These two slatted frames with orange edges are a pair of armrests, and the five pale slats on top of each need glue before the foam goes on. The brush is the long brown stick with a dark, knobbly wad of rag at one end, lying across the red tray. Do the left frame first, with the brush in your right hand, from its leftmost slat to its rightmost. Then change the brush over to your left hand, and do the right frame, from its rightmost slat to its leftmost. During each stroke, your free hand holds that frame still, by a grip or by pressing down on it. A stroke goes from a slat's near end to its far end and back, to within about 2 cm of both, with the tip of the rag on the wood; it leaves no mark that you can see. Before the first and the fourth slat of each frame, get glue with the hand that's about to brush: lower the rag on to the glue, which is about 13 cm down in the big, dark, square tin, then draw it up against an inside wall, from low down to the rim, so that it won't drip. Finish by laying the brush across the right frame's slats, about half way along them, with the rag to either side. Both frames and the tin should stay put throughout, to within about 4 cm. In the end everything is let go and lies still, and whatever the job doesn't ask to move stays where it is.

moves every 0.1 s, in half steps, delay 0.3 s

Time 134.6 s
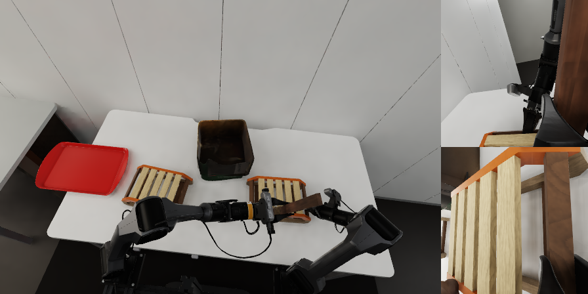C556 R594744336441565547571570493020 L560690317599506510509524403027

L501510582
L503510580
L504510586
L503512576
L501512582501496506490
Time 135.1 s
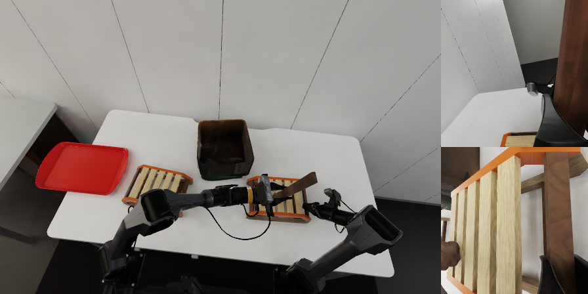C556 R594744336441565547571570493020 L561689331599504511510524403027

L502510592500496504490
L501510582500496504490
L500512570501494506490
L499510562501494506490
L499512530501494506490
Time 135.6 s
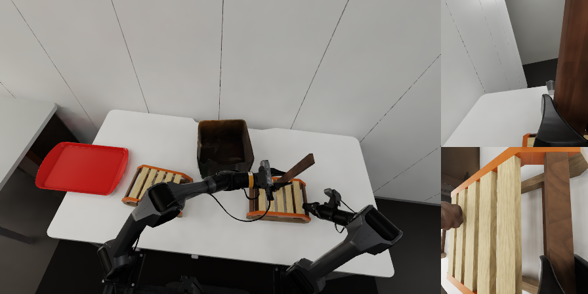C556 R594744336441565547571570493020 L563689347599504510509524403027

L494512501498494504490
L491512467498494504490
L491514441498494504490
L495514440
L496512434
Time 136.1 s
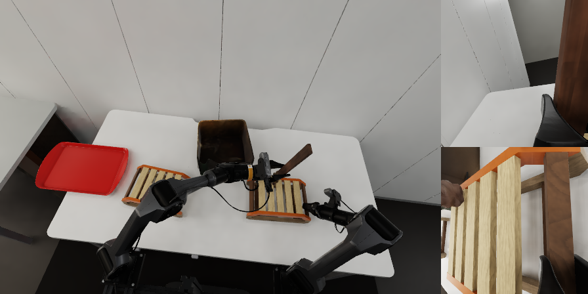C556 R594744336441565547571570493020 L563689352599505511509525404027

L492512428
L492512434
L492510430
L492510426
L490510435
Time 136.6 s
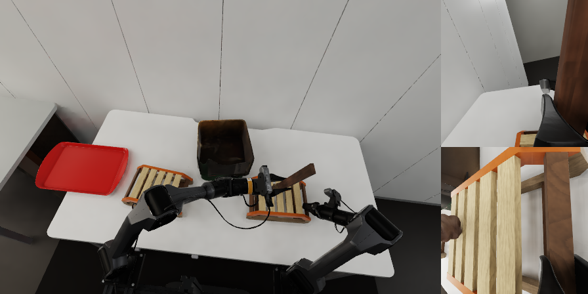C556 R594744336441565547571570493020 L562690340599505512510526404027

L492510434
L492508432
L492508451
L493508468
L490486495
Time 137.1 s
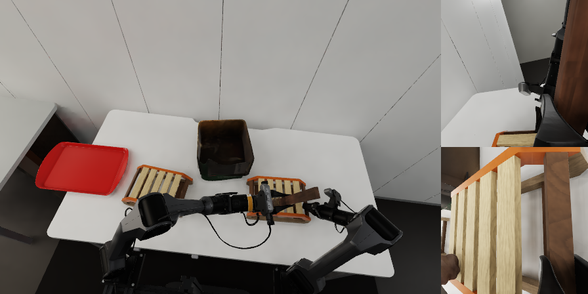C556 R594744336441565547571570493020 L561690323599505512510526404027

L485466509
L457474516
L431488520
L439504519
L465520515
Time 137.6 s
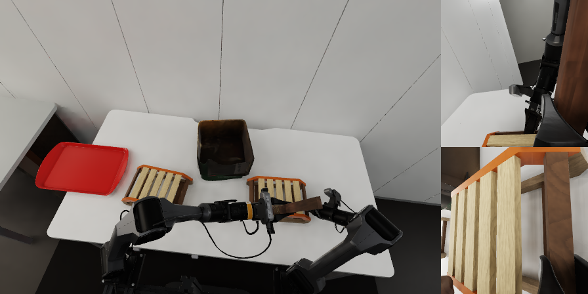C556 R594744336441565547571570493020 L559687317599506511510525404027

L485530509
L494522505
L497518510
L499512536
L501506560
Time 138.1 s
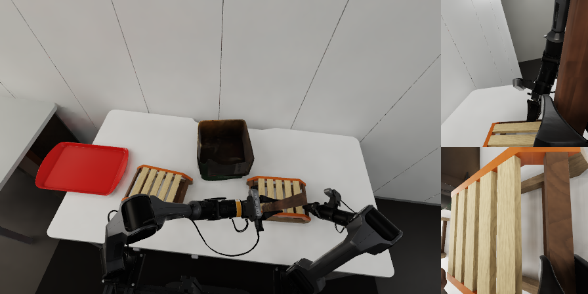C556 R594744336441565547571570493020 L551689319599506512510525404027

L503506582
L504506594
L503508578
L503508576
L503506584
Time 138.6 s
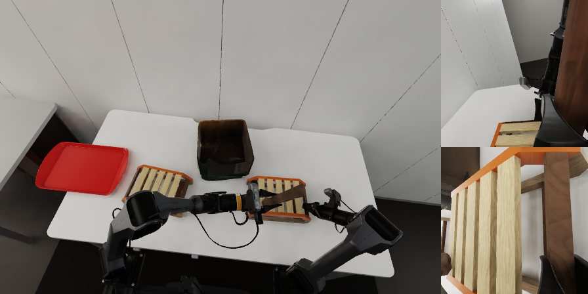C556 R594744336441565547571570493020 L552690327599505512510525404027

L502508574
L503508580
L502508588
L503506578
L500508568
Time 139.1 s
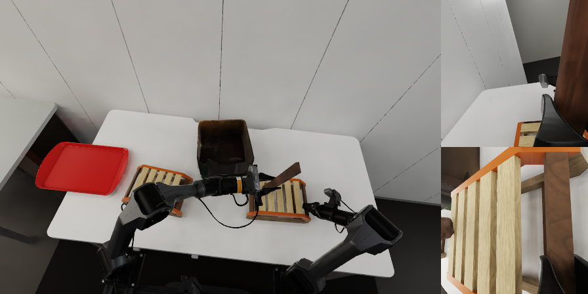C556 R594744336441565547571570493020 L553690342599505511510525404027

L499508562
L498508528
L496510498
L493512462
L492512436
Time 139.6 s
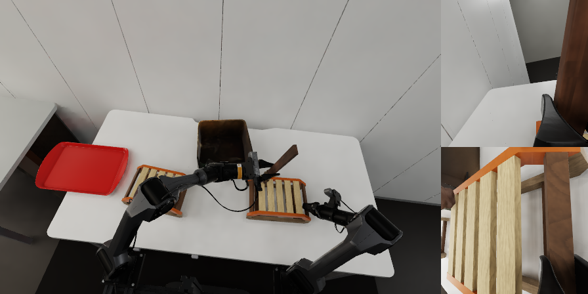C556 R594744336441565547571570493020 L554690354599504511509524403027

L495510438
L494510434
L492510430
L490510437
L492510430
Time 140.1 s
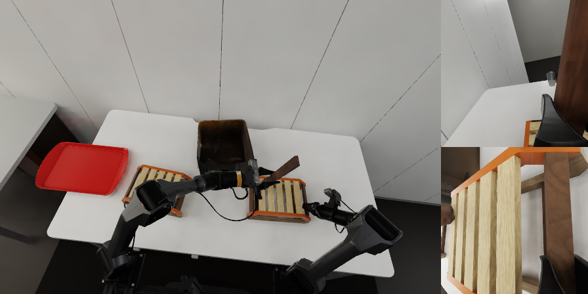C556 R594744336441565547571570493020 L553690345599505511510525404027

L492508426
L490508435
L491508441
L492508451
L492508457
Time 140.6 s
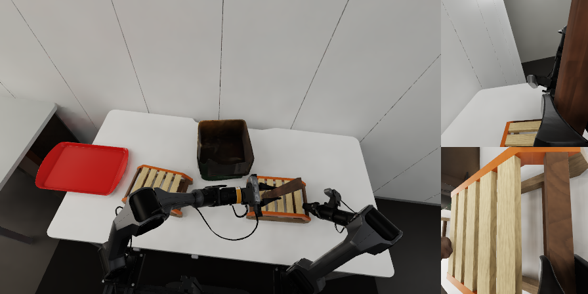C556 R594744336441565547571570493020 L552690329599505512510526404027

L493508470
L494506482
L495506488
L496486498
L497466506
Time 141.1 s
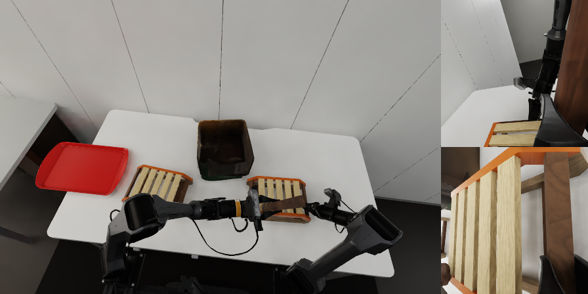C556 R594744336441565547571570493020 L551690319599505512510526404027

L497470510
L497478510
L497490510
L497496510
L497496510
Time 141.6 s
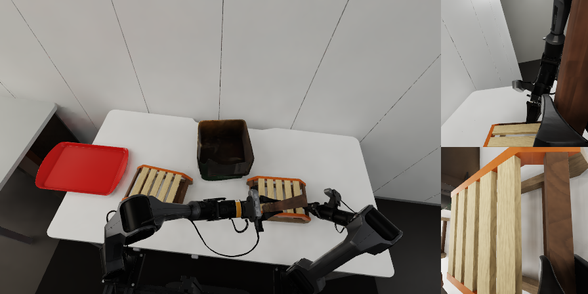C556 R594744336441565547571570493020 L551687318599506512510524404027

L497494510
L499494508
L498496504
L500498504
hold
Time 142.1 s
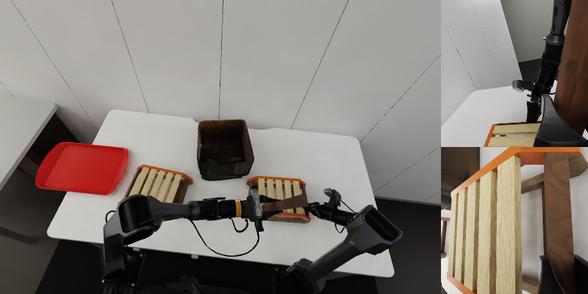C556 R594744336441565547571570493020 L551686318599507512510525404027

hold
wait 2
R500500498500500500522 L501504510503492508508
R500502498498500500522 L502510522506482518500
R500500498500500500517 L503514534506476526500
L505514534507476530500
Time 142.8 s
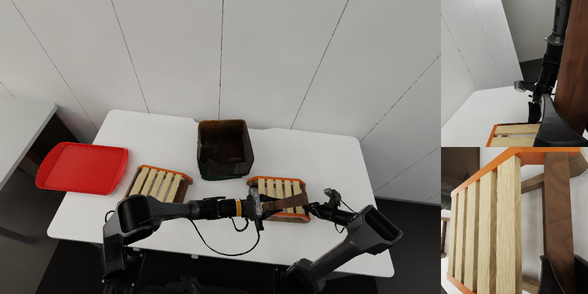C556 R594744336441565547571570493022 L551686319599507513511525404027

R503492494 L507520532503478534500
R511488489 L507522532501480534500
R522474480 L507530532497484536500
R532460471 L507536532493488537500
R543446464502506496500 L509546529489494537500
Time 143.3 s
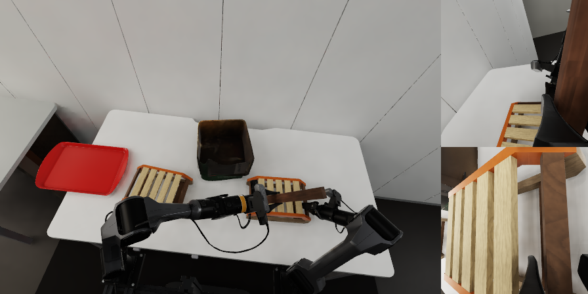C556 R595744336442566548572569493040 L551688326594522527520531407028

R551440461505512490500 L508554527487496535500
R547446466505514488500 L504552526487498529500
R545448462504514482500 L504554526484502527500
R544448454504512480500 L506556526482506526500
R536456457502510482500 L508552519484506521500
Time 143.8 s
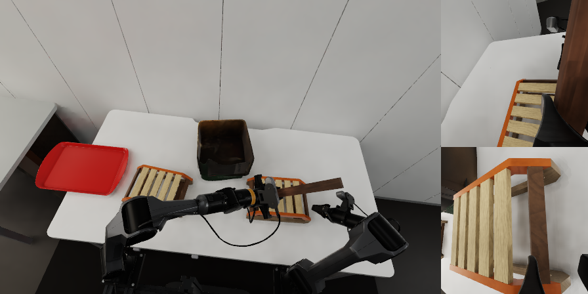C556 R604736331447567552575566491040 L553693333582546533520532407028

R534460449500508478500 L510558519480510522500
R531458443498508474500 L510564523478514522500
R522468452498504478500 L507552515481514518500
R522470450494504474500 L507558515477516514500
R523470442491502471500 L510564519475520512500
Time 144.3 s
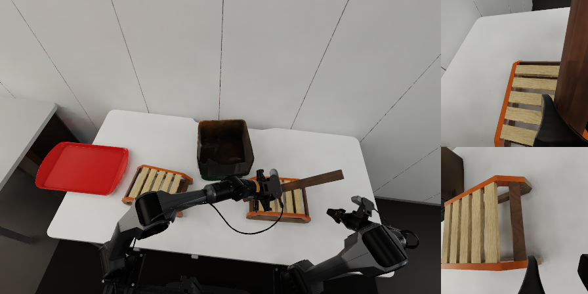C556 R615726323464573558584553485040 L555701339575561525514523404028

R526468435489502465500 L514572521473526508500
R526470435487500461500 L514576519470532507500
R516482454490500475500 L515574509479524508500
R508494473493500487500 L516568497489514511500
R501502488 L517564488495506512500
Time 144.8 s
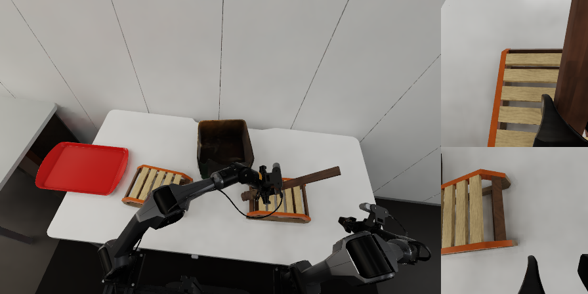C556 R621719313483581556593533481040 L558711345572569506500508400028

R499502492 L520560480497504514500
R497502494 L514552481497504512500
R497502494 L510550481495504512500
R499502494 L509548483495504510500
R500502496 L507546485495502510500
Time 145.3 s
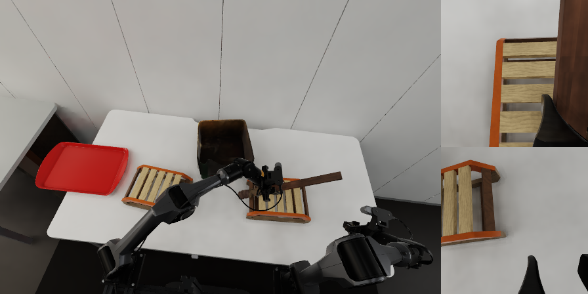C556 R623717309489584553595524481040 L561721348569573498494503400028

L505544484497502510500
L503536484497502508500
L503536484497504508500
L505536484497504508500
L505536484497504508500
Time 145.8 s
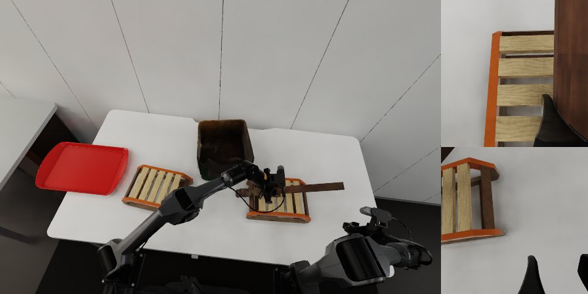C556 R622717308490584553595524480040 L563726348566575498494502400028

L505532484497504508500
L503528484497502506500
L501524484497502506500
L501520484496502504500
L501520484496504504500
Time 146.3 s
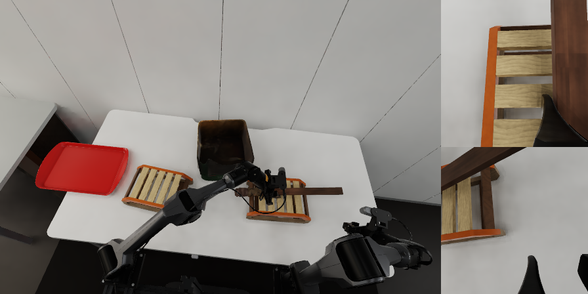C556 R622717308490584553595524480040 L564729348563577498494502400027

L501520484496504504500
L499518486
L499514488
L499508492
L499508494
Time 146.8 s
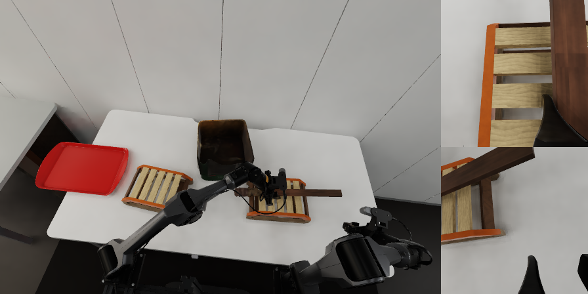C556 R622717308490584553595524480040 L564731347562578497493501400027

L499506494
L499506494
L499506494
L499506494
L500506496
L500506496
L500504496
L500504498
L500504498
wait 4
L498500498500500500523
L496498498500500500523
L492492501500500500513
L489488513
L479470514
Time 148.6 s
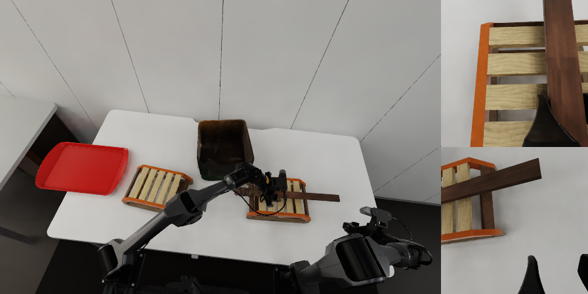C556 R622717308490584553595524480040 L564731345562578495492500400043

L473454516
L460422520503496492500
L452386528504496480500
L457366534506494471500
L464362543507492467500
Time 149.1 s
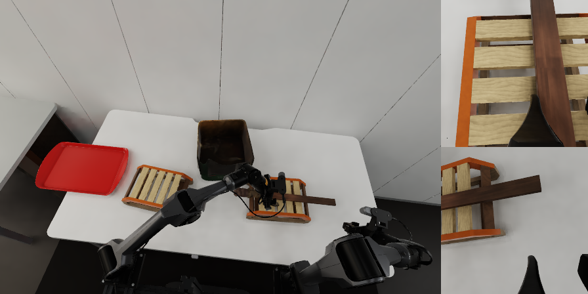C556 R622717308490584553595524480040 L561731342559580492491497400050

L478398542510490475500
L489434537509492483500
L495456535509492489500
L497464530507494491500
L499464530507492491500
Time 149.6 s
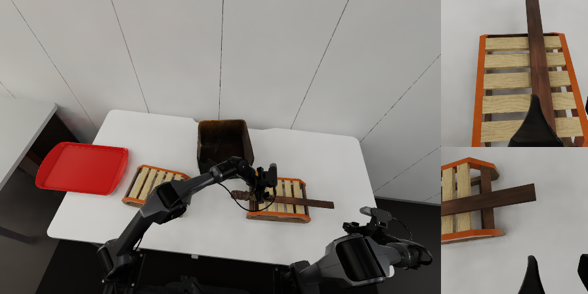C556 R622717308490584553595524480040 L553715343567573490490496401050

L499462532509492491500
L500468526507494491500
L498478520505496493500
L499490510
L500496504
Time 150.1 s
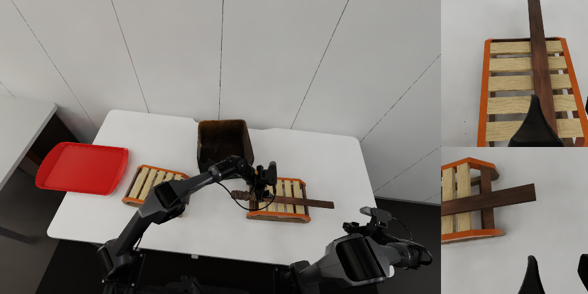C556 R622717308490584553595524480040 L553713343569572492491498400050

hold
hold
hold
L514526497499500506540
L526550496499500510540
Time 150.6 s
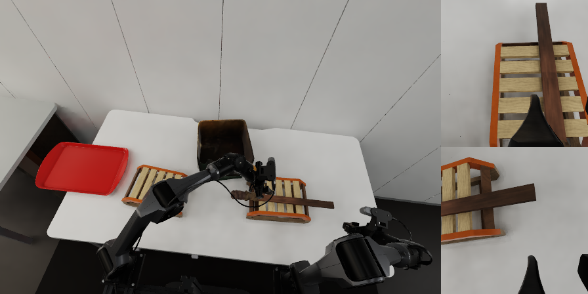C556 R622717308490584553595524480040 L553710347571570495493500400050

L534570493499502512527
L531580489497502514508
L527574488497504514500
L515550489499502512500
L511540491499502510500
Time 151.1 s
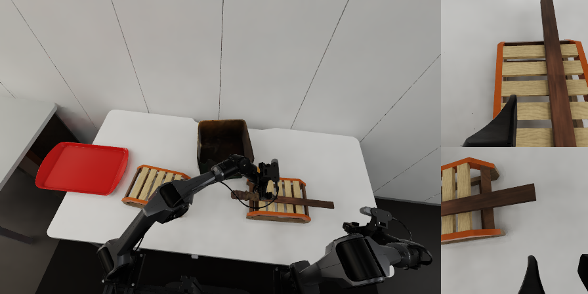C556 R622717308490584553595524480040 L557715348569572497493502400090

L511534491499502508500
L511534491497502508500
L509536489497502508500
L507534489497502508500
L505528490499502508500
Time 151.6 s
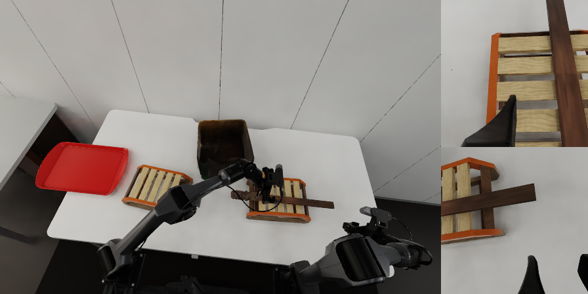C556 R622717308490584553595524480040 L561723348566575497493502400091

L503526490499502508500
L505526490499502508500
L505528490499502506500
L501524490497502506500
L499520490497502506500
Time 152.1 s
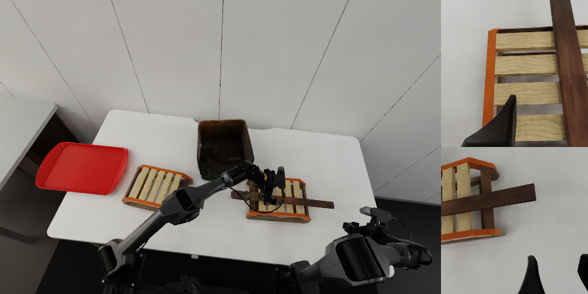C556 R622717308490584553595524480040 L563727347564577496492502400091

L499514490499502506500
L497514490
L497514490
L497514490
L497512492
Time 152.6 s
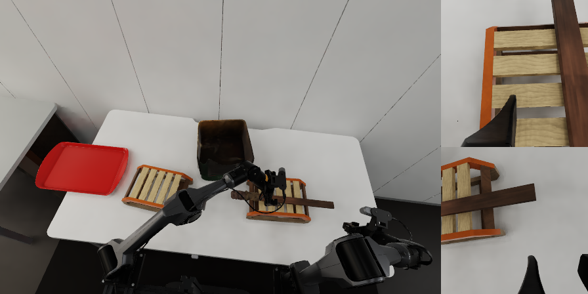C556 R622717308490584553595524480040 L563729347563577496492501400091

L497510494
L500506498
hold
hold
hold
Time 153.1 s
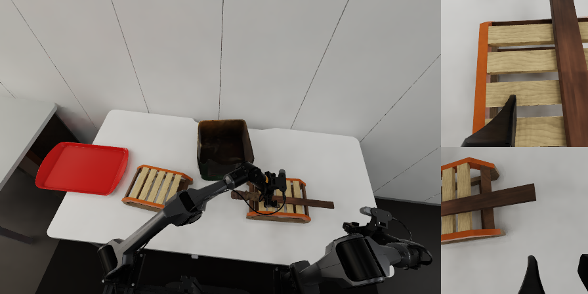C556 R622717308490584553595524480040 L563731346561579495491501400091

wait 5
L500500500498498500495
L500498500498498500495
L500498500500500500493
L500500500500500500493
L500500500500500500493
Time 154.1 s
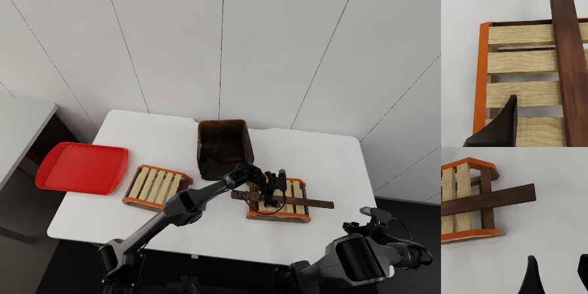C556 R622717308490584553595524480040 L563730346562579495492500400089

L500500500500500500493
L500500500500500500493
L500500500500500500493
L500500500500500500493
L500500500500500498493
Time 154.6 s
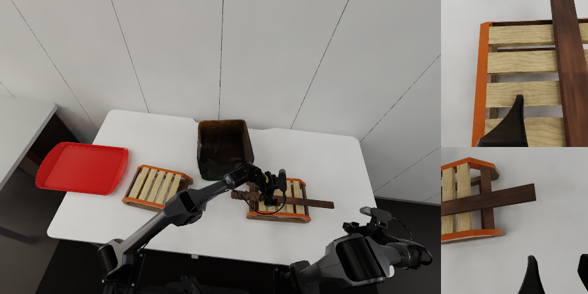C556 R622717308490584553595524480040 L563730346562579495492500400076

L500500500500500498493
L500498502500500498493
L502494502502500498493
L502494502500500498493
L502496502500500498493
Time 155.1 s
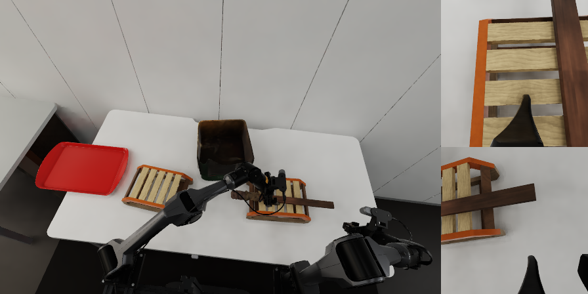C556 R622717308490584553595524480040 L563731346561579495492500400064

L502496502500500498493
L500496502502500500493
L500496502502500500493
L500498502502500500493
L500498502502500500493
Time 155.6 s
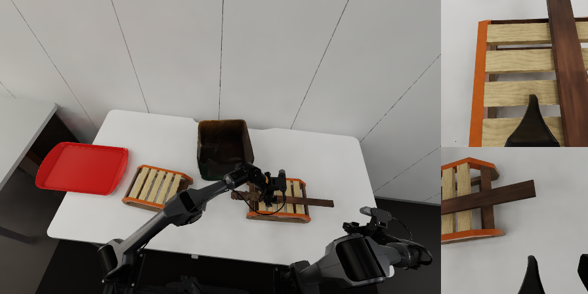C556 R622717308490584553595524480040 L563731346561579494492499400051

L500498502502500500493
L500498502502500500493
L500498502500500500493
L500498502500500500493
L500498502500500500493
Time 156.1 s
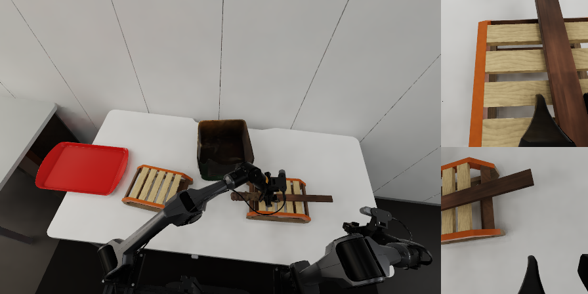C556 R622717308490584553595524480040 L563731346562579494492499400039

L498504500500500500493
L498506500500500502493
L498506500498500502495
L498504498498500502495
L498506498498500502507
